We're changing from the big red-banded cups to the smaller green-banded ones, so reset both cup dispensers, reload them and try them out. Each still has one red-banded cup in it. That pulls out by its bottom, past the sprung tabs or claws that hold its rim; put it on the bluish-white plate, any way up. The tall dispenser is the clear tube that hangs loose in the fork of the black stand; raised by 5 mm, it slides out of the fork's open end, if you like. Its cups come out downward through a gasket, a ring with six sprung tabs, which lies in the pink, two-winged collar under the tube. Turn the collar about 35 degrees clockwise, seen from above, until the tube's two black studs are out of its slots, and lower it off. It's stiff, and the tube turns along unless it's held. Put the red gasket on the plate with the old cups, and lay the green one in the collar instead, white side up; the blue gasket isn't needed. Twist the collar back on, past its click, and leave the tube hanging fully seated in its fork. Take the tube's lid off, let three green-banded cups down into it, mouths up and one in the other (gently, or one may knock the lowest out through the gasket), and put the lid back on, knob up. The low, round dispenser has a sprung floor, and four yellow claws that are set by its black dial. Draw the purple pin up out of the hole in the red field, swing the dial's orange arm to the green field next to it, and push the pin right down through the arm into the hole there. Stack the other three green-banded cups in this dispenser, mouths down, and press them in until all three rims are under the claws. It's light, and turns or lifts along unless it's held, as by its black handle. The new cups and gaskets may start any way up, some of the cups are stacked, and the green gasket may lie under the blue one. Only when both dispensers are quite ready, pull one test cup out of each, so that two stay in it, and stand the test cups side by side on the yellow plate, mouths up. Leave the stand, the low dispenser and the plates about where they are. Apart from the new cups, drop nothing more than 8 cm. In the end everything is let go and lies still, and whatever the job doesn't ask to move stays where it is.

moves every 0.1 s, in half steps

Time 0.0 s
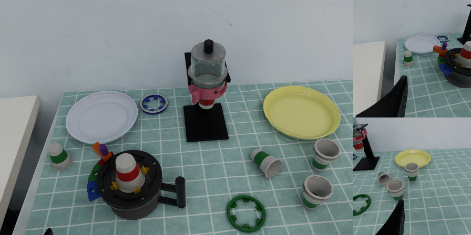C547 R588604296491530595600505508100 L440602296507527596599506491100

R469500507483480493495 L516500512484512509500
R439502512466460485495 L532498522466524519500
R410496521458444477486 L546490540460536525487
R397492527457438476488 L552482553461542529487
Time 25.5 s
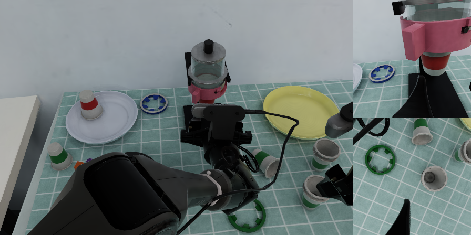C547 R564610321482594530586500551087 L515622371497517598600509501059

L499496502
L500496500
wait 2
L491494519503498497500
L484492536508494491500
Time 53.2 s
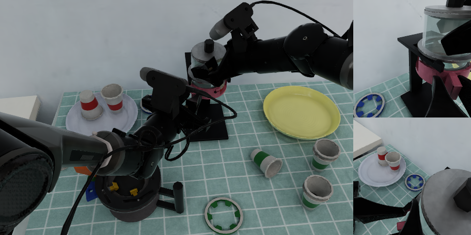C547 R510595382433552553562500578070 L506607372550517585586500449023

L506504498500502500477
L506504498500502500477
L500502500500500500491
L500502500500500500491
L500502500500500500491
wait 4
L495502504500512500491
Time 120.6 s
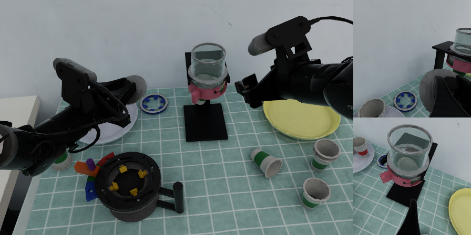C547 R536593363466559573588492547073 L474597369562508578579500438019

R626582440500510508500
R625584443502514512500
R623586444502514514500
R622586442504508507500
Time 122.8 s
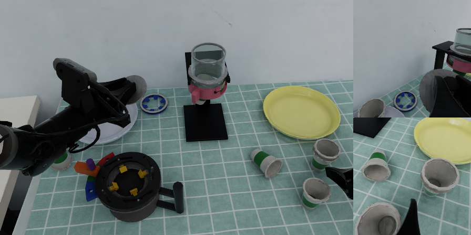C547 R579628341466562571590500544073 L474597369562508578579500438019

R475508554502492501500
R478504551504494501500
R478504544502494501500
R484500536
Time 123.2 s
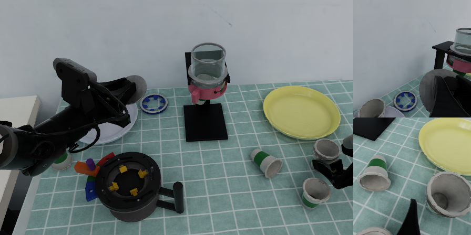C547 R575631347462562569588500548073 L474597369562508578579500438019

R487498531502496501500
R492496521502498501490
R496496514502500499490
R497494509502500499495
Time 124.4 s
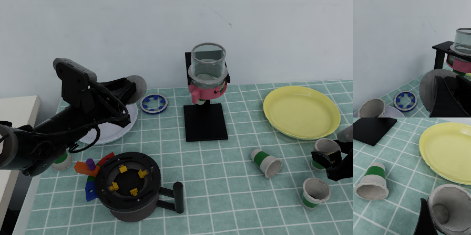C547 R573631351461561569587500549051 L474597369562508578579500438019

R500500500500500500492
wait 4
R501488502
R500474506
R482438518508504500490
R466402527517508501490
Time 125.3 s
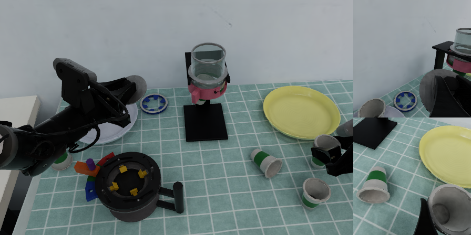C547 R572627353462561570587499549051 L474597369562508578579500438019

R447368537523512506490
R438348544526516509490
R429340543524514509490
R424340540521510506490
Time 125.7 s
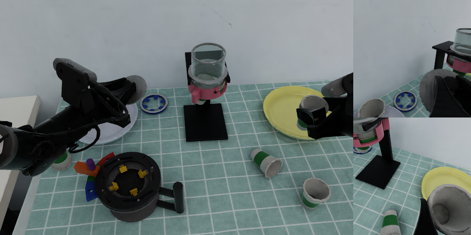C547 R562607360465551579590495544051 L474597369562508578579500438019

R419346537518504499490
R415350537517500495490
R409358536516498491490
R405366538515496489490
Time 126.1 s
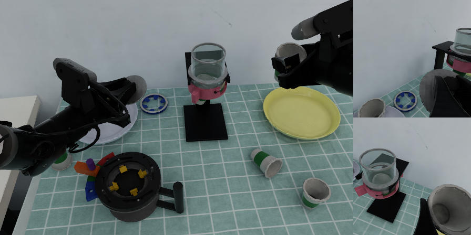C547 R544578368466542584589487543051 L474597369562508578579500438019

R400392541505498494490
R398418542495500497490
R395452540483498505490
R392478537476494510490
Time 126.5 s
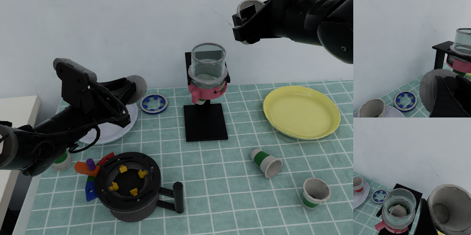C547 R526564377465543583589487544051 L474597369562508578579500438019

R396510536472488511490
R397534534468482512490
R432530519477486507490
R468516504489492504490
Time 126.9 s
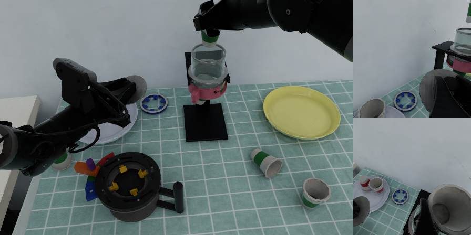C547 R512570382458554573586499551051 L474597369562508578579500438019

R491500497
R498488499
R498486499
R498486499
R498488499
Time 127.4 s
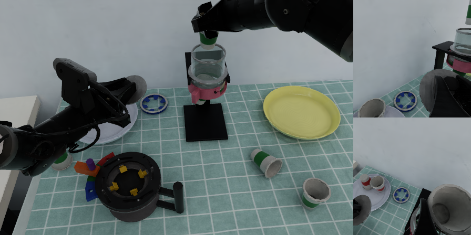C547 R511570382457554572586499551051 L474597369562508578579500438019

R499492498
R499492498
R500492500
R500494500
R500494500
R500494500
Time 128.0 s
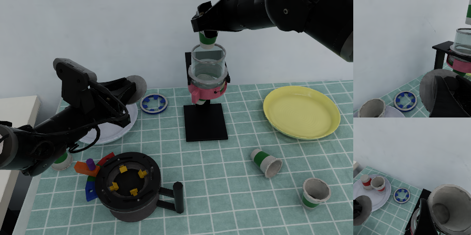C547 R511570382457554572586500551051 L474597369562508578579500438019

R500496500
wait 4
R500522500497500497490
R498544501493500496490
R498562501490500495490
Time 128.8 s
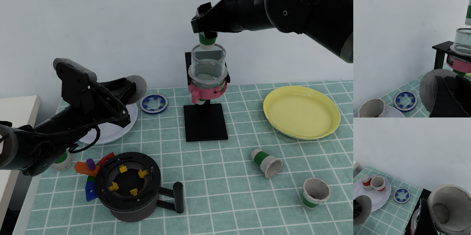C547 R511571382457554572586500551051 L474597369562508578579500438019

R498572501488500493490
R499572502488500493490
R499568502489500493490
R501562502490500495490
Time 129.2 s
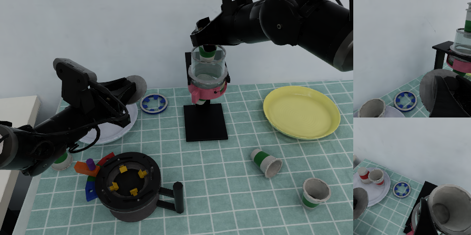C547 R511578382458558570586499552051 L474597369562508578579500438019

R501556502490500495490
R501544504493500496490
R501536504494500495490
R503532503495502497490
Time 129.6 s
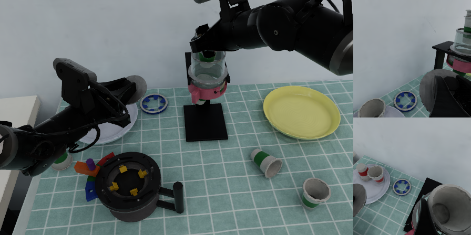C547 R510581382458559569585499552051 L474597369562508578579500438019

R503530503495502497490
R503530503493502498519
R502528501495502497519
R502524501495502497512
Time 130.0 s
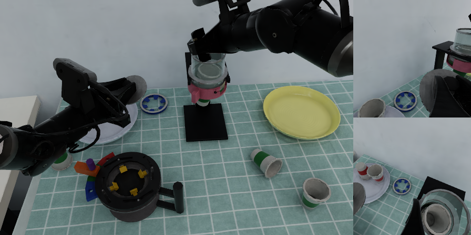C547 R510582382458560569585499552068 L474597369562508578579500438019

R502520501
R502512501
R504506501
R504504501
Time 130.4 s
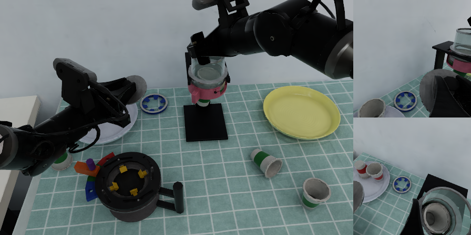C547 R510584382459561568586500552069 L474597369562508578579500438019

hold
hold
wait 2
R504488493 L527450519496474499490
R508478485 L553402538489450497490
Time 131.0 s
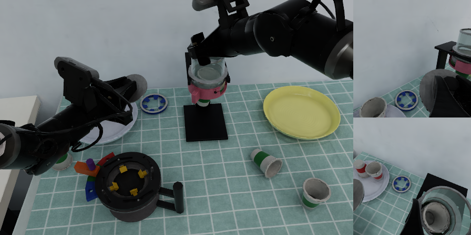C547 R511584382459561568586499552069 L475595370556510582583499444019

R525486465494498506500 L579368545474446483490
R539490450489498512500 L581356540465452467490
R528490462493498512500 L556402520469472468490
R535500458495500518500 L567428513474500496490
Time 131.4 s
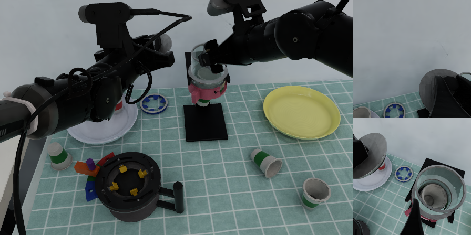C547 R516586375457564563585506552069 L487576377536518592593482467019

R548514444494502523500 L584436516479524519490
R564532422494506523505 L603460521485540540490
R572540415496512522505 L609492521487546548490
R579546411505514511500 L603544516487546540490
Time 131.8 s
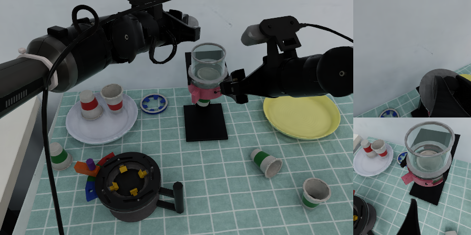C547 R527594360454564561586517548073 L502571382547533582587497451019

R585552407511514503500 L595576515484544530490
R590558403517514493500 L571560501488532516490
R593562402519514488500 L553530490494522506490
R592566403517514486500 L534500488500512500490
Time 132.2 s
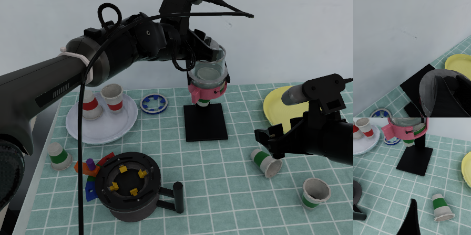C547 R543607342461563567590510542073 L511583383555544571579501438019

R589570402516512485500 L522484491503508497490
R583572403509516489500 L515486493501506498490
R580574405502520493500 L513486494
R575572410496524493500 L511488495
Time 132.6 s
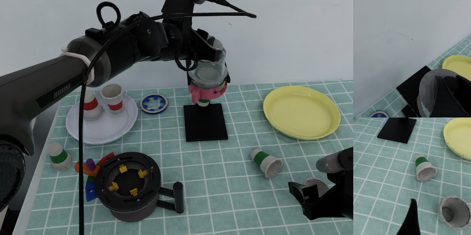C547 R557621324472565571594503535073 L513582383557543570578500437019

R572572413489526493500 L513488494
R547542448494520495500 L509488495
R525514480499512498500 L508490498
R506496500 L504494499
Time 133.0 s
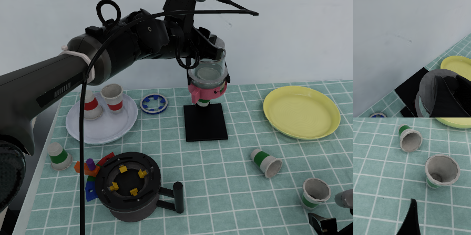C547 R565629315481569570597502525073 L514581383558542570577500436019

R501492504 L502496499
R501494502
R501494502
R501496502
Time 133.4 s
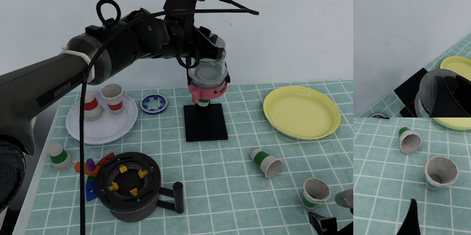C547 R565629315481568571597501524073 L514581382558542570577500436019

R501496502
hold
hold
hold
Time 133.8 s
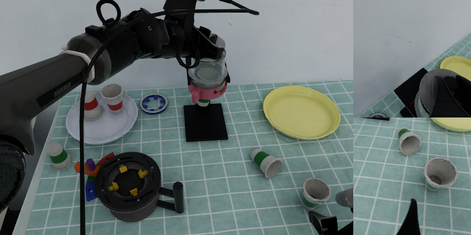C547 R565628316481568571597501524073 L514581382558542570577500436019

hold
R496508520498502499500 L502506499
R491514540495506497500 L504514501499500502490
R489516554495508497500 L504518501
R488516558498508499500 L502524501497500503490
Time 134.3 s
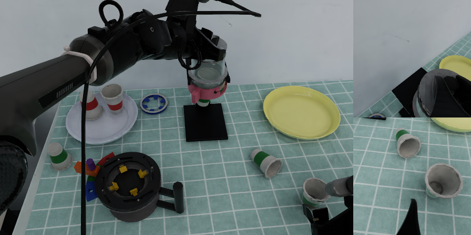C547 R564630321484569570598500522073 L515582382558543569576500435019

R491516551496506499500 L499524502
R491514547498506499500 L497524503497500503490
R493512538 L497522503
R492512530496504499500 L497520503
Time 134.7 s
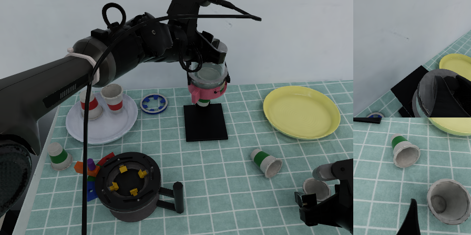C547 R562632327487570570598499519073 L515583382558544568576500435019

R496508520498504499491 L497516503
R498506513498502501491 L496516501
R499506504496502501495 L496516501
R499506504 L498516501
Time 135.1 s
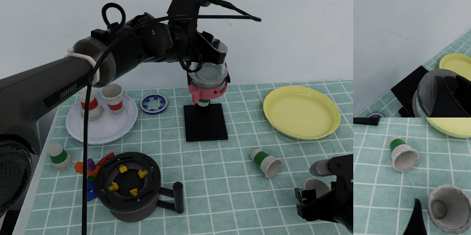C547 R562633329488570570598499518065 L515583382558544568576500435019

R497506505 L498516501
R497504505 L496514501
R497504503498500501477 L496514501
R498504501498500501477 L498512501
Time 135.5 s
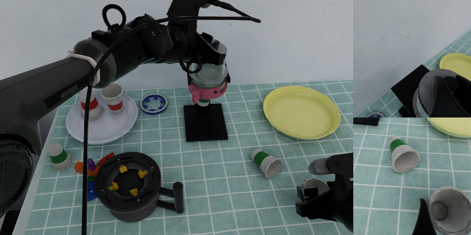C547 R562633330488571570598499518052 L515584382558544568576500435019

R500504500500500500489 L500508500
R499502498500498500492 L500504500
R499502498499498498492 L500504500
R501502498499498498492
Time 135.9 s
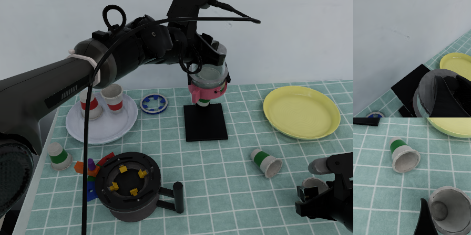C547 R562633330488571570598500518051 L515585382558544568576500435019

hold
hold
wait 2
L498502501498500501527
L500504500498500501527
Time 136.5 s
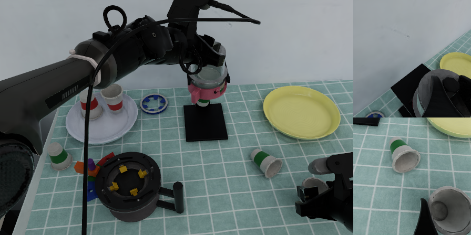C547 R562633330488571570598500518051 L515586383558545568576500435035

L500500500498500501518
L501492498
L501490498
L501490498
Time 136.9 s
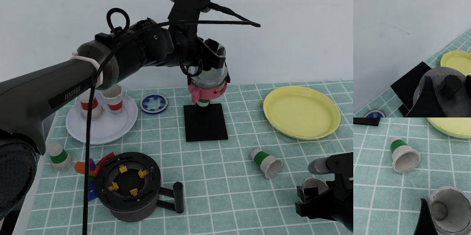C547 R562633330488571570598499518051 L515587383557546568576500435045

L501490498
L501492498
L501492498
L493484490
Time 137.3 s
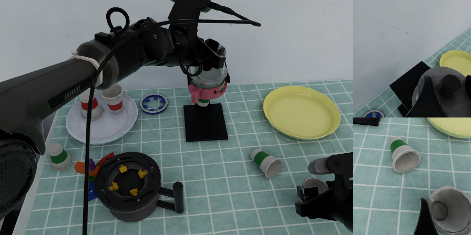C547 R562633330488571570598499518051 L515586382558546567576499435045

L485476484
L464478465498498501500
L445486450492496502500
L417504446487492504506
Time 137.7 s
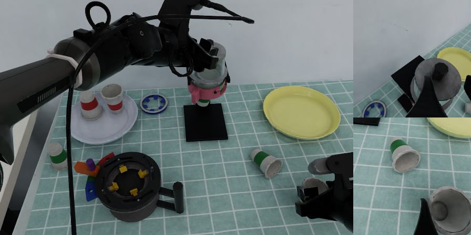C547 R562633330488571570598499518051 L511583377558548566576498435045

L399514445485488505506
L382532450484484509508
L373544455485482511505
L364558458485480513500
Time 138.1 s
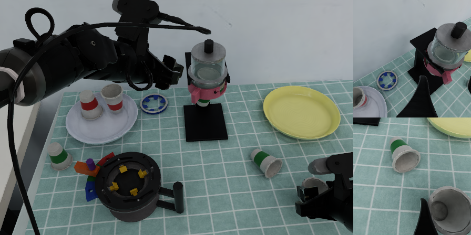C547 R562633330488571570598499518051 L491588367549557566582495443055

L358568460484478515500
L355578463482476518500
L353582464482476518500
L352586462481476519500
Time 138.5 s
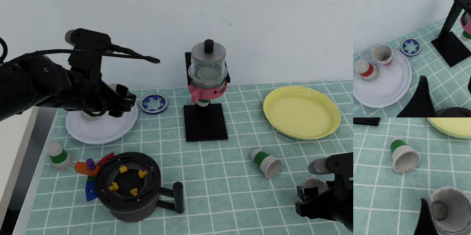C547 R562633330488571570598499518051 L467600360535569564589496455055

L352588462480476517500
L356590460477476515500
L360592459477476515500
L371598454474476512500
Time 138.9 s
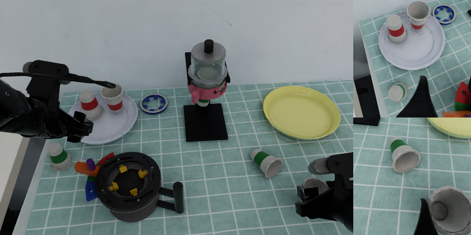C547 R562633330488571570598499518051 L443614353521578558595497470055

L378606450470478511500
L390606448471480509500
L398604446471482509500
L434572462481488506500
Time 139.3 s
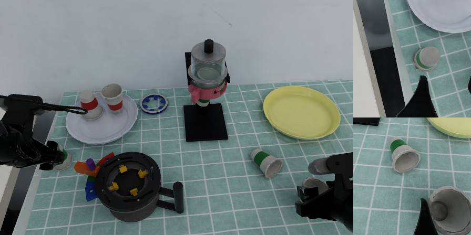C547 R562633330488571570598499518051 L428628345513587548598497480055

L464540480491494505500
L486518494
L491512497
L493512496
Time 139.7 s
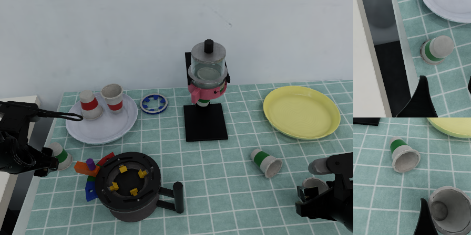C547 R562633330488571570598499518051 L424631343510589545598498482055

L494512495
L495510497
L495508497
L498504499
